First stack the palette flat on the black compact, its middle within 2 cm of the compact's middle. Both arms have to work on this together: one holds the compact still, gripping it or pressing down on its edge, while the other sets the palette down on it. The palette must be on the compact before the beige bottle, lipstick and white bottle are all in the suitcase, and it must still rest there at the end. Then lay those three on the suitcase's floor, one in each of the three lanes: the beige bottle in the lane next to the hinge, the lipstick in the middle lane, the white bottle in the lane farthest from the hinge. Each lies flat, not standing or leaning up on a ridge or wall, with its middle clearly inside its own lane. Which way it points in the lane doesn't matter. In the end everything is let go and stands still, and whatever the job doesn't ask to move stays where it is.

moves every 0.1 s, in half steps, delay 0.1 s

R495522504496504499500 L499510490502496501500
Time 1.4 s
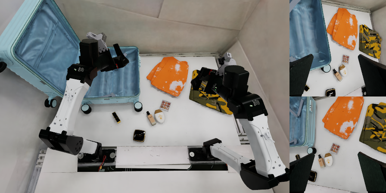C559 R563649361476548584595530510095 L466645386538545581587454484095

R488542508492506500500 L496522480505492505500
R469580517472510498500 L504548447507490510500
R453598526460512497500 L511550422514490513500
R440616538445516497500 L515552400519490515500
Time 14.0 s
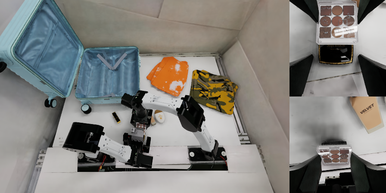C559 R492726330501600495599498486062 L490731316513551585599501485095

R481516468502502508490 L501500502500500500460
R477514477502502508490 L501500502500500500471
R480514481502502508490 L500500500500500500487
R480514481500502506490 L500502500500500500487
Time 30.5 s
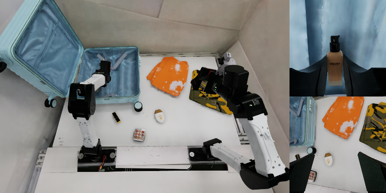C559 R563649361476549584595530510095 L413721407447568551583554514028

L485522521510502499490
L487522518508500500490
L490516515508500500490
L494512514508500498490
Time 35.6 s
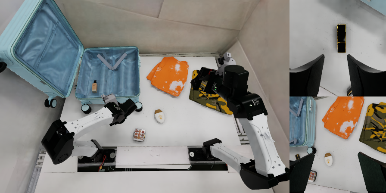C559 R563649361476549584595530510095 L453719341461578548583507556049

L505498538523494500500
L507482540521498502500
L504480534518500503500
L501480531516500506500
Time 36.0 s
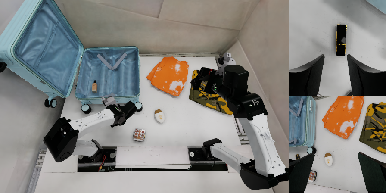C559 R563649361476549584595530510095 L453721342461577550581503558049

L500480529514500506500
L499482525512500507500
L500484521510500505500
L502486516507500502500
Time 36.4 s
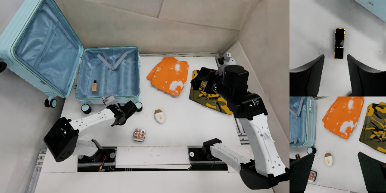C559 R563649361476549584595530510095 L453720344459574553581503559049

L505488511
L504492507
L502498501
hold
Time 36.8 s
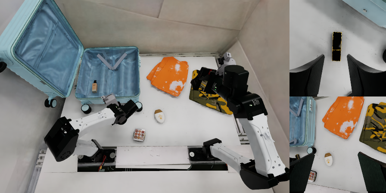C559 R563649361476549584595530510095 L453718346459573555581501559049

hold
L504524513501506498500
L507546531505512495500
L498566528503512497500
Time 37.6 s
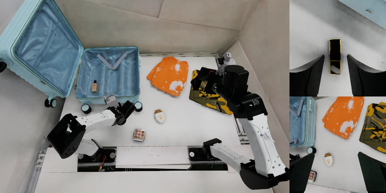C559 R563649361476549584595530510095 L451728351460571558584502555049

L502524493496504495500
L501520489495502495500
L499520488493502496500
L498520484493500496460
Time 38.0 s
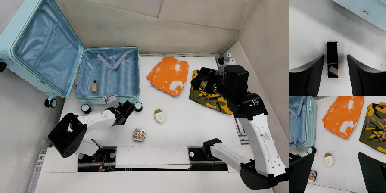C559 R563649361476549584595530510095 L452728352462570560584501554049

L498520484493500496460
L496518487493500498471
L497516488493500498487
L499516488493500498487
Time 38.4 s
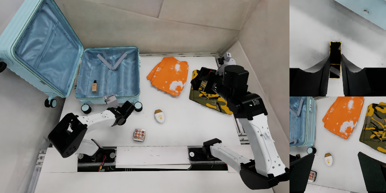C559 R563649361476549584595530510095 L452729351462571559585501553022

L498516486493500498487
L492492479490500501490
L486468473487500504490
L493442481490500501490
L502418493497500497490
L509424508505498495490
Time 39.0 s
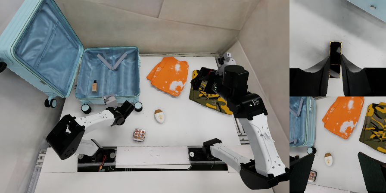C559 R563649361476549584595530510095 L451726349462574556585504553022

L507444509505498496490
L498470501
L496478499
L501476504
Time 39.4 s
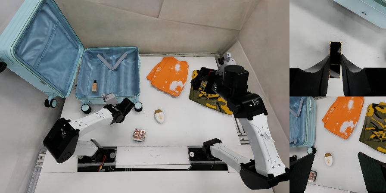C559 R563649361476549584595530510095 L451722349463574556585503553022

L502476508
L503476510506498498490
L502482508506498498490
L499488504
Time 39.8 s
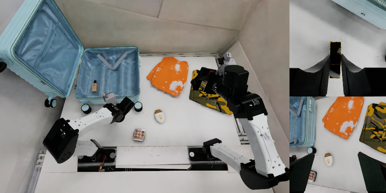C559 R563649361476549584595530510095 L452719350463574556585502553022

L499494502
L499498502
L499498504
hold
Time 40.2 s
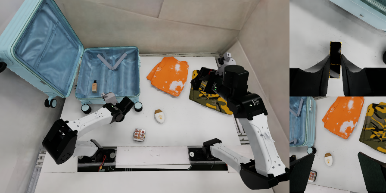C559 R563649361476549584595530510095 L451719350463574556584502554022

hold
hold
hold
hold
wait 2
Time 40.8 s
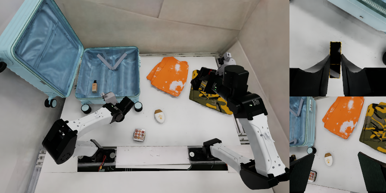C559 R563649361476549584595530510095 L451719350462573557584502554022

L492482486491504505490
L482464472481508507490
L482416474477516507490
L481380478475524501490
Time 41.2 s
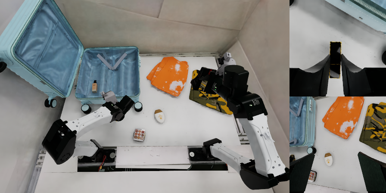C559 R563649361476549584595530510095 L450713350461574556585505553022

L488352503478530496490
L490348524479536493490
L488380560478540496490
L489414593479542498490
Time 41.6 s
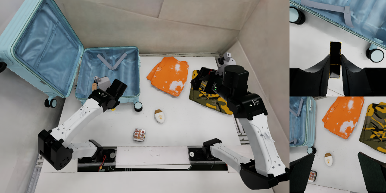C559 R563649361476549584595530510095 L448684358470574560589499546022

L491468629482546501490
L498500652487550499490
L503526670501554498490
L507532685515554494490
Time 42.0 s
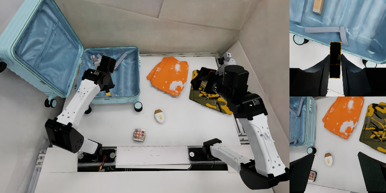C559 R563649361476549584595530510095 L442682379475579556594505534022

L509556678525554493490
L508574668533552491490
L506610631529546492490
L503644597523542493490
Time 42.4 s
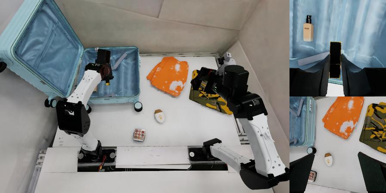C559 R563649361476549584595530510095 L439694401486575564598503518022

L507648569515532496490
L514632556513526494490
L518588549515520494490
L520560542514516492490
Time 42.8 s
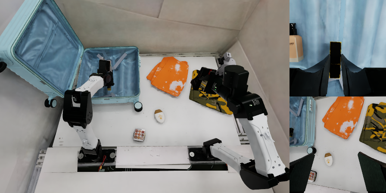C559 R563649361476549584595530510095 L437719406490577563599504510022

L517540531514512492490
L515534523510512493490
L514532513507510494490
L515530508504510493490
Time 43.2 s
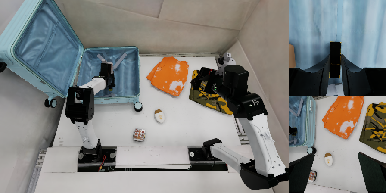C559 R563649361476549584595530510095 L437723409491575566600504509022

L514524504504510493490
L515520502504510493490
L515516500504510493490
L515516500502510493490
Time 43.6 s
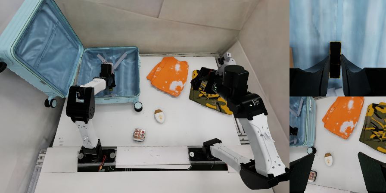C559 R563649361476549584595530510095 L437724410491574567600504509022

L514516498502510493490
L514516498500510494490
L512516497500510494490
L511514495498508494490
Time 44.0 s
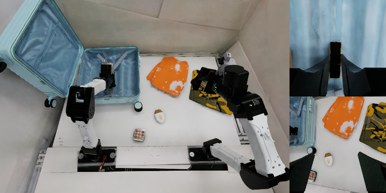C559 R563649361476549584595530510095 L438725410493572569600502507022

L510514493497506497517
L507514490495504497517
L507512490493502498515
L503502495
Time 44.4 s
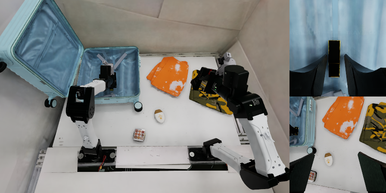C559 R563649361476549584595530510095 L439727409497573568600500504037

L500494500
L499490504
L497490505
L498488507
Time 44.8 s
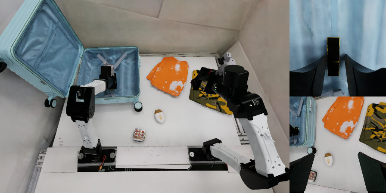C559 R563649361476549584595530510095 L439728408497575566600500504038

L498488509
L500488508
L498488509
L498488509
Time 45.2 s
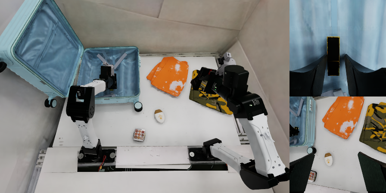C559 R563649361476549584595530510095 L439728409497575566600500504038

L498490507
L497492505
L499496502
hold
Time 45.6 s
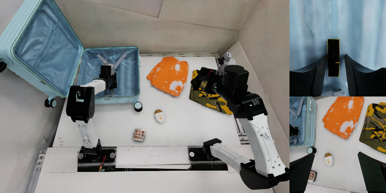C559 R563649361476549584595530510095 L439727409497574567600500504038

hold
L498484484494498502500
L498470470490498501500
L505424459492494502500
L513378457499492502500
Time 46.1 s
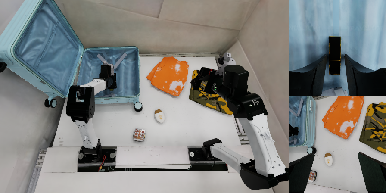C559 R563649361476549584595530510095 L438726406495577563600501506038

L536342450507490504500
L556334440514488504500
L576362418512486505500
L583392404507482504500
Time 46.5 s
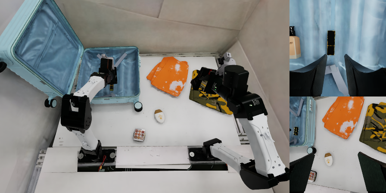C559 R563649361476549584595530510095 L447700401492571570600502509038

L589420398505480505500
L594434398505476505500
L599452397510476505540
L602464398512474505540
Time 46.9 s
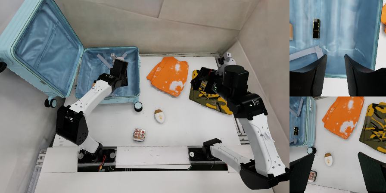C559 R563649361476549584595530510095 L467688387490567573599502512050

L602486398514474504539
L601498403514474504513
L599524411516472506508
L599550416513472509500
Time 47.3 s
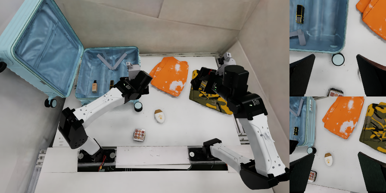C559 R563649361476549584595530510095 L489684370489562578599499515089

L596574421513474511500
L591580424515474510500
L591586432519476507500
L591592441520478505500
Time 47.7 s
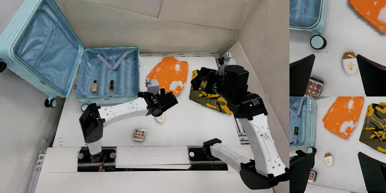C559 R563649361476549584595530510095 L511696356483559579598500521089

L575602458518482505500
L556606471516484506500
L516588491513488511500
L491570505512490513500
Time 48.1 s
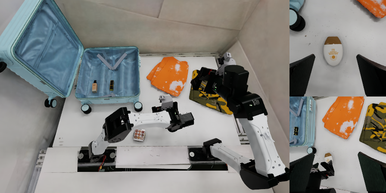C559 R563649361476549584595530510095 L525714349479556580596498526089

L478536510510494512500
L478518510510496512500
L475514507508498512500
L475514507506498515500
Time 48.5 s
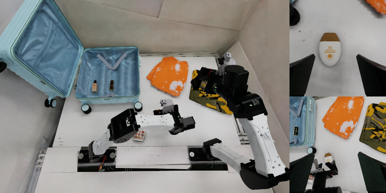C559 R563649361476549584595530510095 L526716349478555581596496528089

L474514505506500515500
L473514506506500515500
L474516503504500515500
L482512503503500512500
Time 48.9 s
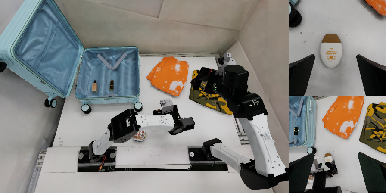C559 R563649361476549584595530510095 L524717350476552582596499528089

L490504503502500506500
L492502500
L494500500
hold
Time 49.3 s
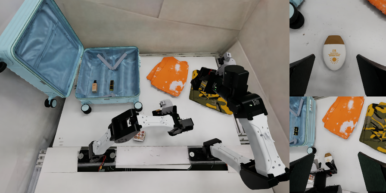C559 R563649361476549584595530510095 L523719350475551583596501528089

hold
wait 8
L500520506499500498500
L499544517500498494500
L495560520501498496500
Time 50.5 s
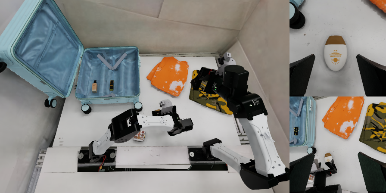C559 R563649361476549584595530510095 L521721350474551582596503529089

L500564523
L507554519501500496500
L510548512
L512538507
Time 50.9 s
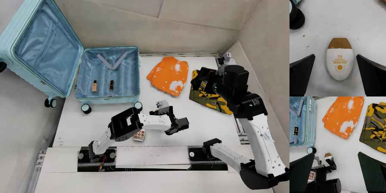C559 R563649361476549584595530510095 L519727353473551582595502530089

L511528503
L513520502
L511518503
L509518502500500500460
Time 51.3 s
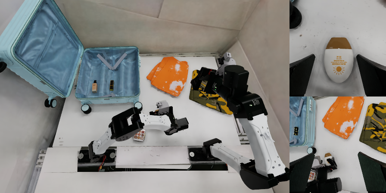C559 R563649361476549584595530510095 L519728354474551582595501530089

L509518502500500500460
L509516502500500500469
L508514500498500499486
L508514500497500497486
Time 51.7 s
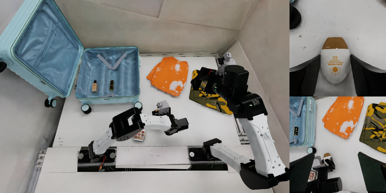C559 R563649361476549584595530510095 L519729354473549583595502530060

L508514498495500497486
L500486494494500500490
L496460493492500502490
L500438494494500500490
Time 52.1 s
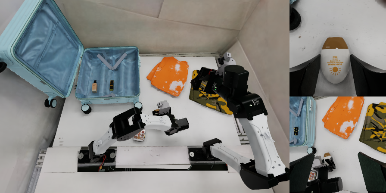C559 R563649361476549584595530510095 L520729354473550583596503529060

L505416496497500497490
L502420501
L498430501
L493442498
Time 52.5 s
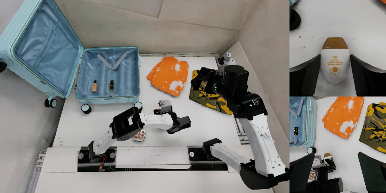C559 R563649361476549584595530510095 L521725354473551581596504529060

L494444500
L496444501503500495490
L498444501504500493490
L499446502504500493490
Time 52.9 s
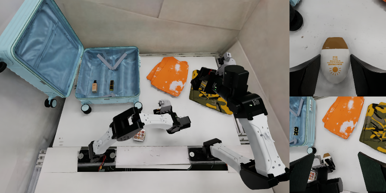C559 R563649361476549584595530510095 L520724354472552581595506529060

L501452502504500493490
L502468501503500495490
L501490502
L498508501
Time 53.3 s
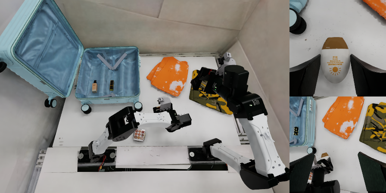C559 R563649361476549584595530510095 L521717354475552582596500529060

L496512501
L498512501
L498512501
L498510501
L498510501
L498510501
L498510501
L498510501
L498492513500504500490
L498474523498510499490
L480434541497520497490
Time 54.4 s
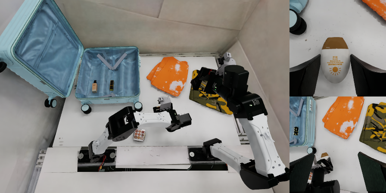C559 R563649361476549584595530510095 L520718355474552582596503528061

L467390553493530491490
L457344562496540485490
L462318569496548478490
L459334576500558479490
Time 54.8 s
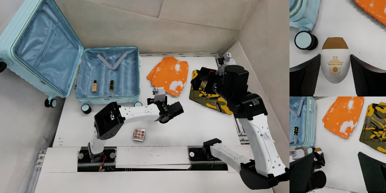C559 R563649361476549584595530510095 L509702364483555582598504518061

L454362578499564484490
L436406583503568489490
L430426589507570488490
L424448592513572486490
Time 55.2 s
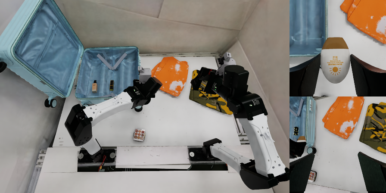C559 R563649361476549584595530510095 L491687378500558581600500499061

L426454598518572484490
L435470608526572482490
L441484615532570482490
L470512621537568483490
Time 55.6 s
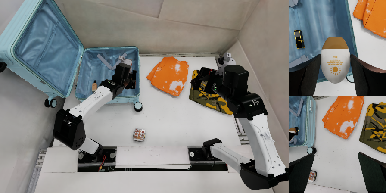C559 R563649361476549584595530510095 L468690393516559579598497482061

L494542626537564485490
L534582613530560489490
L558602596526554488490
L572584571528544488490
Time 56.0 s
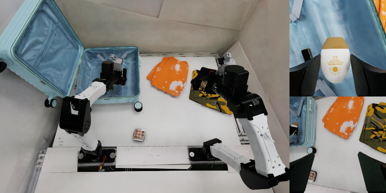C559 R563649361476549584595530510095 L461710408531559575594495466061

L573560558528534488490
L565524546530526487490
L560500541530520487490
L550502529522518490490
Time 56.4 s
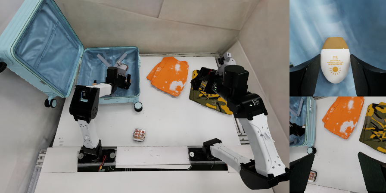C559 R563649361476549584595530510095 L465723414538555574591494458061

L542508517516516491490
L536510510510514493490
L530510504509512493490
L528506502507512494490
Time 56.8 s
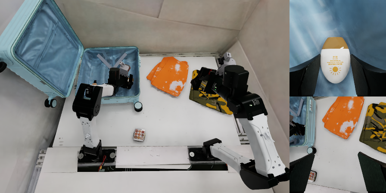C559 R563649361476549584595530510095 L468725416540551576590495456061

L525506499505510495490
L524506497503510495490
L526508495503510495490
L524506495503510495490
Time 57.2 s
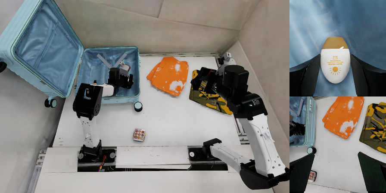C559 R563649361476549584595530510095 L468725417540551576590495456061

L524506495503510495490
L519506495503510495490
L519508493501510496490
L516508491499508496514
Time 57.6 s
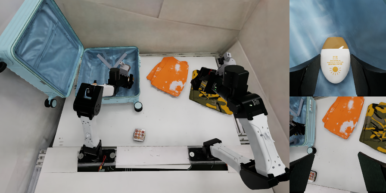C559 R563649361476549584595530510095 L469725417542548577589496455061

L514508490497506497512
L509508489496504499511
L503500495
L494494502
